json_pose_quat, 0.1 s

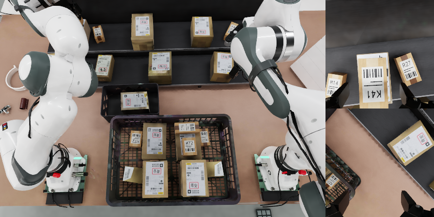R 335 -280 332, 0 0 -100, 73 -68 0, 89. L 700 500 261, 19 -4 -98, -9 -100 2, 86. Camera -90 32 1040, 34 0 -94, -1 -100 -1
{"right": {"position": [0.335, -0.280, 0.332], "rotation": [0.001, 0.917, 0.399, 0.000], "gripper": 0.089}, "left": {"position": [0.700, 0.500, 0.261], "rotation": [0.015, 0.994, -0.045, 0.095], "gripper": 0.086}}

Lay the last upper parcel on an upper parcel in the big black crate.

{"left": {"position": [0.700, 0.506, 0.268], "rotation": [0.003, 0.996, -0.025, 0.086]}}
